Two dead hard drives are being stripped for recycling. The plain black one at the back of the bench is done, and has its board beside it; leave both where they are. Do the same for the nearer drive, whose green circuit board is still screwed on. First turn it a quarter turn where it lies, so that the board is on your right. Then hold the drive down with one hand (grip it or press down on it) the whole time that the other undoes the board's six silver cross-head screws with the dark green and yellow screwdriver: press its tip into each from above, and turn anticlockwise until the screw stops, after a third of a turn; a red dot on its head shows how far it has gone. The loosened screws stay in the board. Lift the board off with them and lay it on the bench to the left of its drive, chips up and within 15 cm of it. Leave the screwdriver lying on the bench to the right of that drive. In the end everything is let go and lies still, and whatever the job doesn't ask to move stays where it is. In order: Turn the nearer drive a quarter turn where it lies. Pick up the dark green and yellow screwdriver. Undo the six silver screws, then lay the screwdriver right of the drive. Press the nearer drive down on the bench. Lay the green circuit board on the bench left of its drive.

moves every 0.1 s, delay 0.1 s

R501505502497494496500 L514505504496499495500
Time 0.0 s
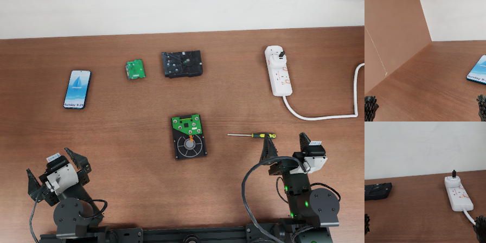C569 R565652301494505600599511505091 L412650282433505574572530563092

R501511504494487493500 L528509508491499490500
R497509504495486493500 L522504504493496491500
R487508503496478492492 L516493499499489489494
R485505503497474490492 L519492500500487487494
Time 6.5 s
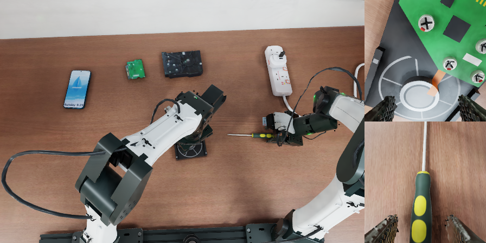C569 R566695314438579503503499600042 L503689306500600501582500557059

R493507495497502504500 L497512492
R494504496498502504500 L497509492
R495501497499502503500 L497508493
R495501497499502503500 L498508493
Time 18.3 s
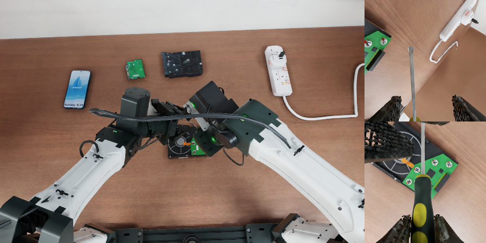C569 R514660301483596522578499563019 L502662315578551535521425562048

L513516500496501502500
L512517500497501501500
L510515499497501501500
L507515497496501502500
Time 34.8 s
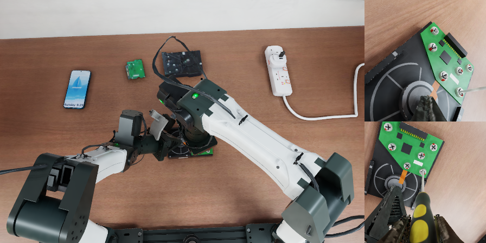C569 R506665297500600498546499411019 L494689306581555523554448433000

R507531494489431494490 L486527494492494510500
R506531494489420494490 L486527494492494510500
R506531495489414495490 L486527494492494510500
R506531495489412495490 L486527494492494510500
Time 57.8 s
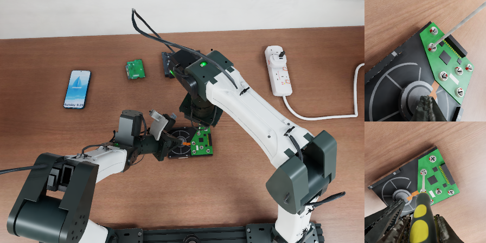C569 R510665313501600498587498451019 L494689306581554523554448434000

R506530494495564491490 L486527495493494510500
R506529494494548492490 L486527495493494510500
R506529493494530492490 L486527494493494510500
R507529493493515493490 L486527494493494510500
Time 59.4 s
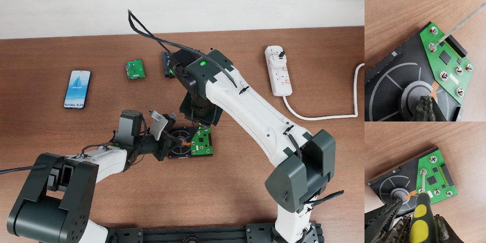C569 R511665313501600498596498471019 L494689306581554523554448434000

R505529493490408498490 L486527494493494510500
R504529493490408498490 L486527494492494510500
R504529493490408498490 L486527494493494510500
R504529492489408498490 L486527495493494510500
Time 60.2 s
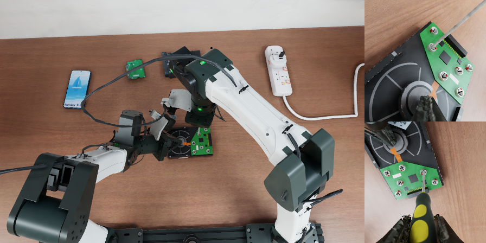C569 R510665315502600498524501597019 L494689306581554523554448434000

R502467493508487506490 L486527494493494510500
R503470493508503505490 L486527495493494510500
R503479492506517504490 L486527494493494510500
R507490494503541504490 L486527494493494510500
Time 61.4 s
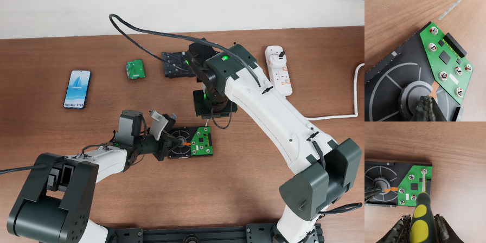C569 R517659317498600505600502502019 L494689306581554523554448434000

R498504500498539502490 L486527494493494510500
R499504499499519501490 L486527494493494510500
R500503498499509500490 L486527494493494511500
R500502497499504500490 L486527494492494510500
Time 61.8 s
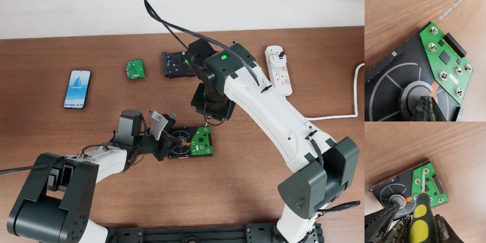C569 R517660317498600504592503461019 L494689306581554523554448434000

R500502498 L486527495493494510500
R500502498 L486527495493494510500
R500502498 L486527494493494510500
R500502498 L486527494493494510500
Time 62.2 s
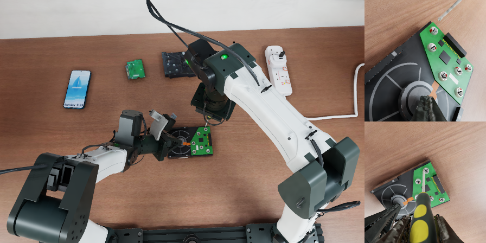C569 R517660317498600504591503459019 L494689306581554523554448434000

R501502498 L486527494493494510500
R501502498 L486527494493494510500
R501502498 L486527494493494510500
R501502498 L486527494493494510500
R501502498 L486527494493494510500
L486527494493494511500
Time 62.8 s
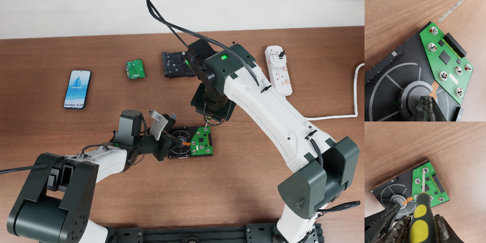C569 R517660316498600503591503459019 L494689306581554523554448434000

L486527494493494510500
L486527495493494510500
L486527494493494510500
R499501501 L486527494493494510500
R498502502 L486527494493494510500
R498506502499500499490 L486527494493494510500
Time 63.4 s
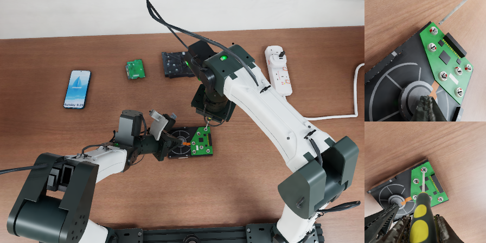C569 R517661316498600503591502459019 L494689306581554523554448434000

R498509501498500499490 L486527494493494511500
R498513501497500498490 L486527494492494511500
R499515501496500498490 L486527495493494510500
R499516501496500497490 L486527495493494510500
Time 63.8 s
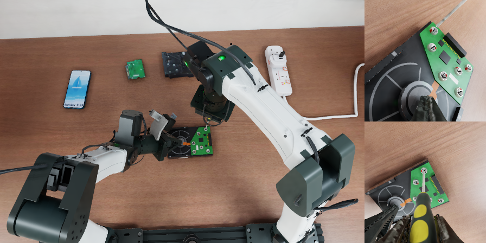C569 R517663316499600501591501459019 L494689306581554523554448434000

R499516501496500497490 L486527494493494510500
R499515501496520497490 L486527494493494510500
R499518500496540496490 L486527494493494511500
R501523498495556494490 L486527494493494510500
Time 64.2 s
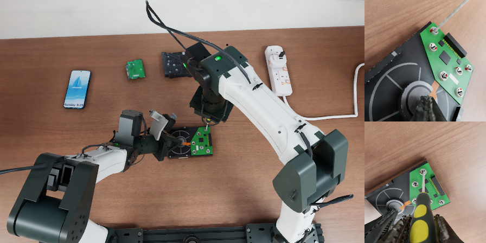C569 R517665316500600499587499451019 L494689306581554523554448434000

R503529495493565492490 L486527495493494510500
R504529495493549492490 L486527494493494510500
R504528495493531493490 L486527494493494510500
R504528495492516493490 L486527494493494511500
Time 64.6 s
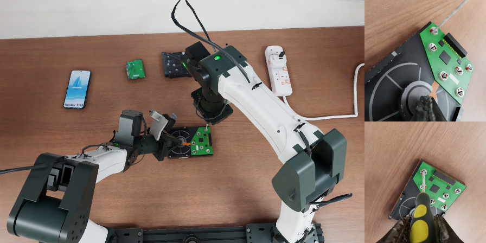C569 R516665316500600499552499415019 L494689306581554523554448434000

R505528495492508493490 L486527494493494511500
R505528495492505494490 L486527495493494510500
R504528495492503494490 L486527495493494510500
R504528494492502493490 L486527494493494510500
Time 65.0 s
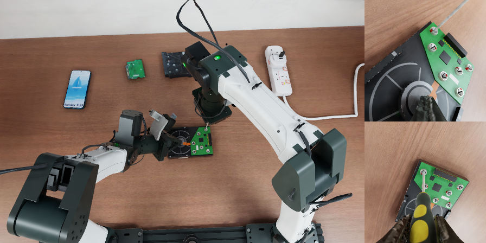C569 R516665316500600499544499410019 L494689306581554523554448434000

R504528494492502494490 L486527494493494510500
R505528495492476495490 L486527494493494510500
R505528495491451495490 L486527494493494511500
R505528494491430496490 L486527494493494510500
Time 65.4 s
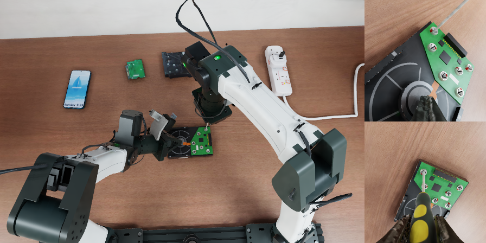C569 R516665316500600499552499414019 L494689306581554523554448434000

R504528495491419497490 L486527495493494510500
R504528495490413498490 L486527494493494510500
R504528495490411498490 L486527494493494510500
R503528495490410498490 L486527495493494510500
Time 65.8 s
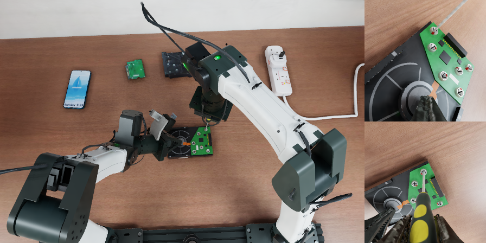C569 R517665317501600499596499472019 L494689306581554523554448434000

R503528495490409498490 L486527494493494511500
R503528495490409499490 L486527494493494510500
R503528495490408499490 L486527495493494510500
R502528495489408499490 L486527494493494510500
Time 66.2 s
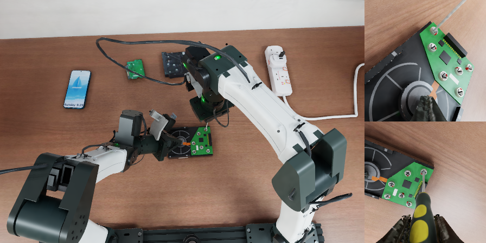C569 R517665318501600499584500555019 L494689306581554523554448434000

R502528494489408498490 L486527494493494510500
R500509496496434499490 L486527494493494510500
R499490497502459502490 L486527494493494510500
R500481496504478503490 L486527494493494511500
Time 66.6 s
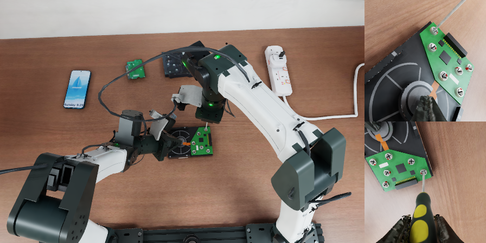C569 R516665318501600499523500597019 L494689306581554523554448434000

R500472495507488505490 L486527494493494510500
R500469495507493505490 L486527495493494510500
R500469496507496505490 L486527495493494510500
R499477497505497504490 L486527494493494510500
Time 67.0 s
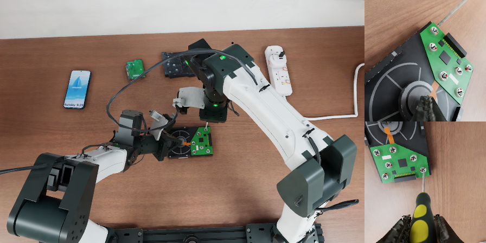C569 R517660318499600503511497599019 L494689306581554523554448434000

R499483498504497503490 L486527494493494510500
R499486498503498503490 L486527494493494511500
R499487498503498503490 L486527494493494510500
R499487498503498503490 L486527495493494510500
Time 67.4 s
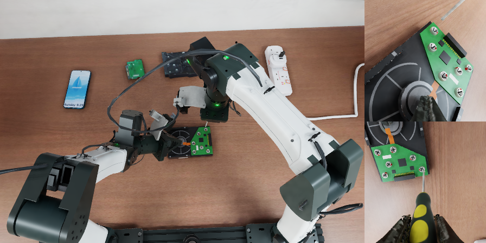C569 R517659318498600505510495599019 L494689306581554523554448434000

R499487498503498503490 L486527494493494510500
R498489498502498502490 L486527494493494510500
R498494498 L486527494493494511500
R499498500 L486527494493494511500
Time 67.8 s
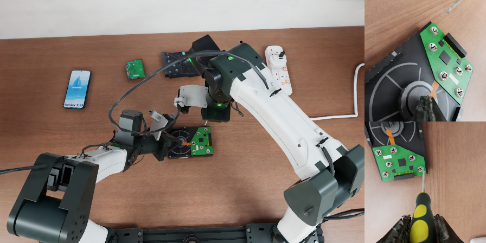C569 R517656317496600507509493599019 L494689306581554523554448434000

L486527495493494510500
L486527495493494510500
R513493501 L488521496493494510500
R527488502 L490516497493494510500
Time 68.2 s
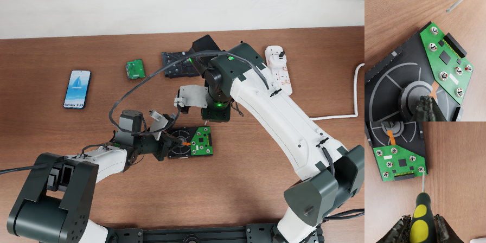C569 R517656317496600507508493599019 L494689306581554523554448434000

R530486503 L491513498493494510500
R530491503504506506490 L493507500494494510500
R527500501506511510490 L495500502495494509500
R525510499506515513490 L496493503497494508500
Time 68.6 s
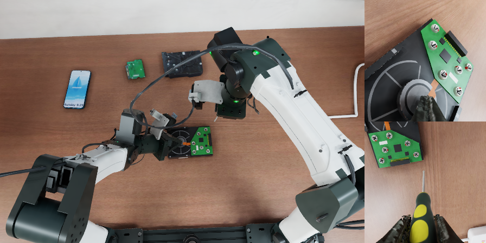C569 R526651319492599511512490599019 L495689305579558521556446437000

R522515497505517515490 L496486506499495507500
R519519496504518516490 L497480509501496505500
R518520495504519516490 L499475512504496504500
R518520495504519517490 L504472516504494506514
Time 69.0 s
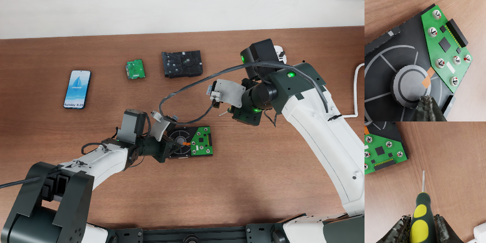C569 R534654320479595525530482594019 L494689302575564517560445442000

R518520495503520518490 L509473516501491510506
R518520496503520518490 L512478517498487514500
R517520496503519518490 L513482518496484517500
R516521495503519519490 L513485520496481518507
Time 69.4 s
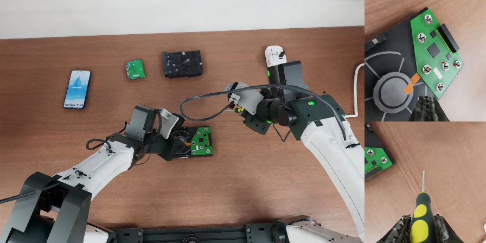C569 R540659320469586540551479584019 L498685302567572515568448448003

R517521495503519519490 L513485521496480519507
R517521495502519520490 L512489521495479520507
R517521495502519520490 L511493520493479520500
R516522495502519520490 L511494519494478520506
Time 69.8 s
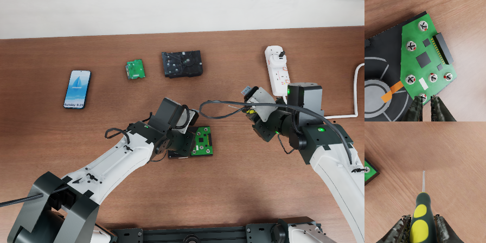C569 R547663321464575555569481570019 L505682302550586513582458462011

R516522495502519521490 L512493519495479520500
R515526495502519521490 L513491519495479519506
R514530494501519521490 L513491519496479519500
R509535492497513516490 L511491519498481516505
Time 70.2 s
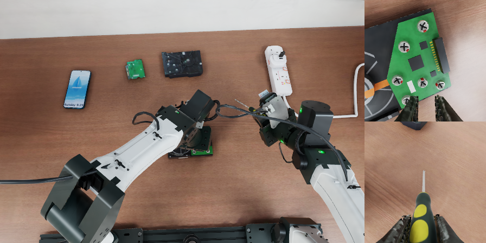C569 R553668322463561570583488554019 L511682303529596506594473479018

R505536492494508511490 L509492517500484513500
R502533494494504507490 L505492516501487510500
R502532494494503505490 L503492514502489509500
R502529494494503504490 L503493513502491508500
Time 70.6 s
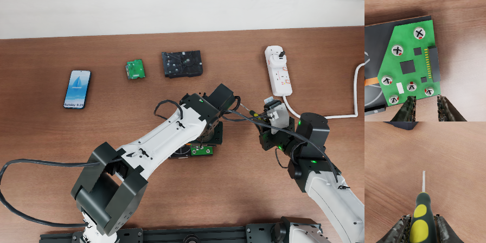C569 R555675322463556574588495548019 L515682304516599502598484492021

R502524494494502503490 L501493512503494506500
R502519494494502503490 L502494512502494507500
R502514495495502502490 L503493511501493508500
R502513495496502502490 L506494511501492509500
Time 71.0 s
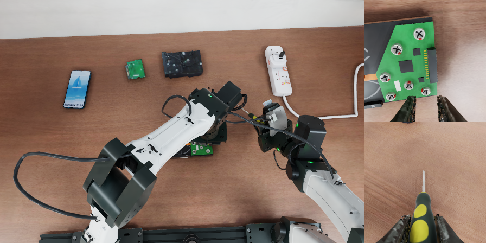C569 R555678321463557573588497547019 L517681305510600499599490498021

R502513495496502502490 L506494510501492509500
R502513495496502502490 L505494511501492508500
R501511496496502502490 L502494512503494506500
R501505498 L499495511505496504500
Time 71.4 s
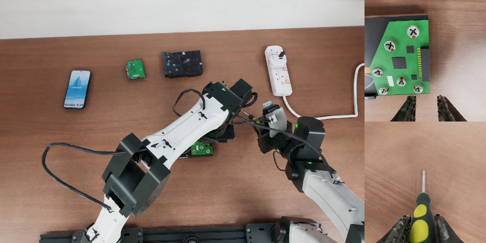C569 R555680320463558572589499546019 L520681305503600495600497503021

R501502500 L497495509505497503500
L496494508505498503500
L496494509504498503500
L496494509504499503500
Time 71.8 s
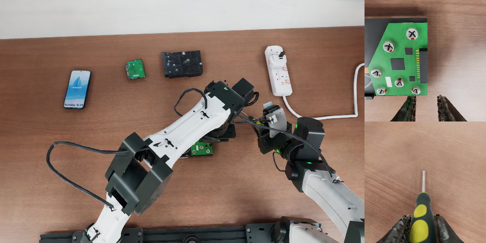C569 R555681320463559572589500545019 L520681305502600495600498505022

L498495508504499502500
L498498505503499502500
L498500502
hold
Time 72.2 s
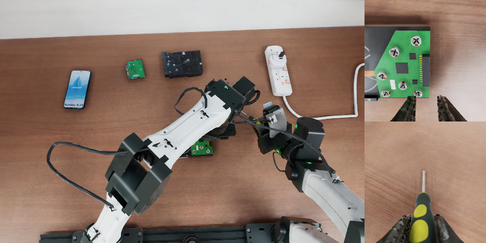C569 R555681320463559572589500545019 L519680307500600499600500506022

hold
hold
hold
R500500500500500500508 L501505500
L502510500
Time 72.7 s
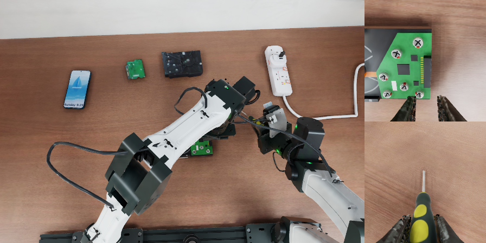C569 R555681320463559572589500545019 L519680308499600500600501507022

R499509495 L502515499
R499518491 L501518499499501500500
R500526487 L499520496
R502527488 L497521495497501501500
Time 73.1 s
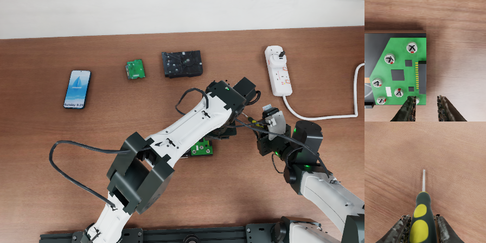C569 R555684319463557574589499545019 L520682309501600501600499506022

R502523490497500500500 L496518495497501501500
R501520491497499500500 L496516495
R501516493 L497515495
R501515494 L497515495
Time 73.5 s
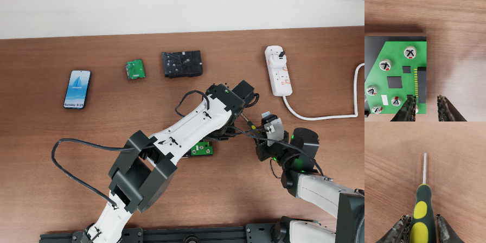C569 R556690317463557573589501545020 L520685309500600500600500506022

R500513495 L496514495
R500510496 L496513495
R500510497 L496513495
R500510497 L497513495
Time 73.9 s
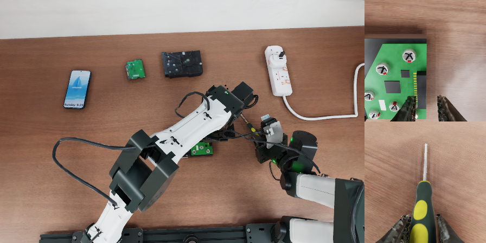C569 R556693316463557573589501545020 L520687309500600500600500506022

R500511497 L496514494
R500509497 L496513495
R500506497 L496511495
R500504498 L496510495
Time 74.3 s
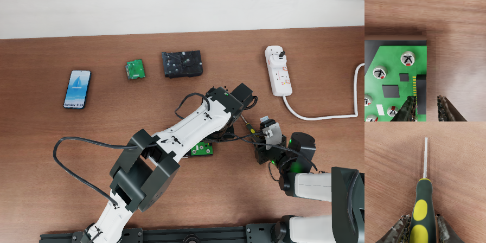C569 R556696315462558573589501545020 L520689308500600500600500506022

R500503498 L496509495
R500502498 L496509495
R500502498 L498506496
R500502499 L499503498
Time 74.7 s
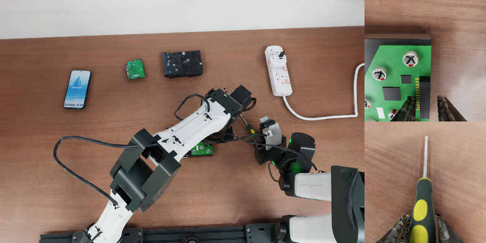C569 R556696315462558572589501545019 L520690308499600499600501507022

L500501498
hold
hold
hold
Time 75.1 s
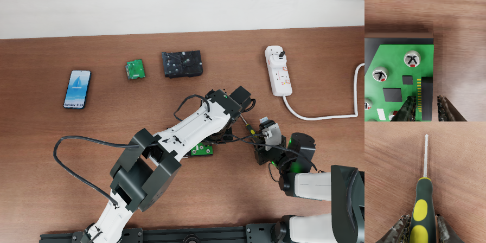C569 R556697315462558572589501546019 L519691307499600499600501506022

hold
hold
R500500500500500500514 L500500501500499500478
R499500500500500500512 L500500501500499500478
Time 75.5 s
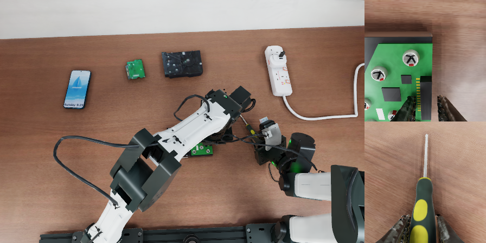C569 R556697315462558572589501546022 L519691307499600498600501506015

R499499500500500500507 L500500501500500500492
L500500501500500500492
L500500501500499500492
hold
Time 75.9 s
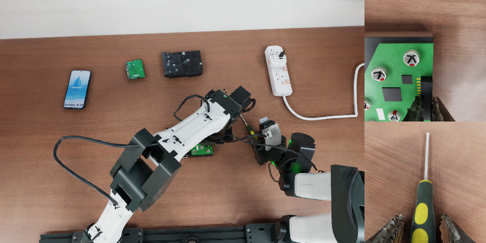C569 R556697315462559572589501546031 L519691307499600498600501506009

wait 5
R501499501
hold
hold
hold
R501491500 L502497502
R502482499 L503495503
R503469498 L504492504
R505460499504500499500 L505489505
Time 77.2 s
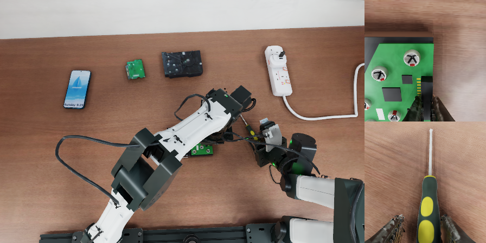C569 R556695312462561570589503546031 L520691307498600497600502506009

R507453501506500499500 L505485505
R508451503507499499500 L504482504503501498492
R506455503507498499500 L504481504503501498492
R503468506506498499500 L503483504503500498492
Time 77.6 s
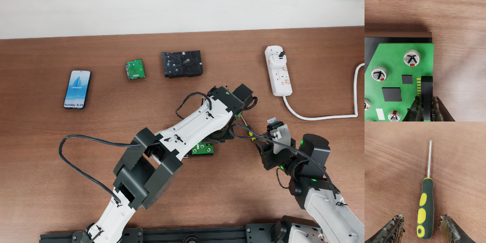C569 R558684308464562570590503543031 L520690308498600497600503506009

R502472506506497499500 L503481503503500498492
R502476503504498500500 L501482501
R503474503504498500500 L501481501
R502473505505498500500 L502481502502500498492
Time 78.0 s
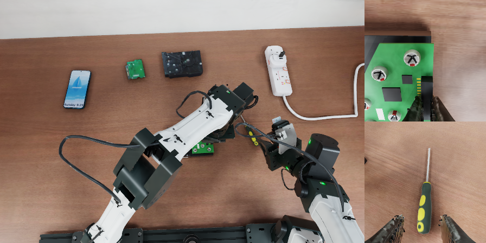C569 R559679307464561570590502544031 L520688308497600496600503506009

R502476505505497500500 L502480502503500497492
R501478505504497500500 L502481502503500497492
R501480504504497500500 L501482501503500497492
R501479505504498500500 L501481501503500497492
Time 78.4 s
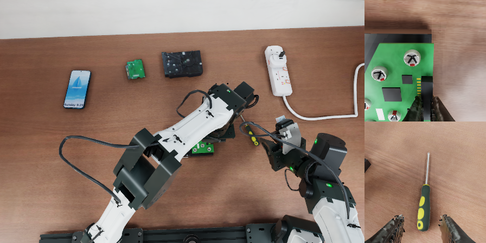C569 R560675306464561571590502544031 L520687308497600496600503506009

R501479504504498500500 L501479501503500497492
R501481505504498500500 L501479501503500498492
R500484506504498500500 L502479502503501497492
R500487506504498500500 L503480503504500497492
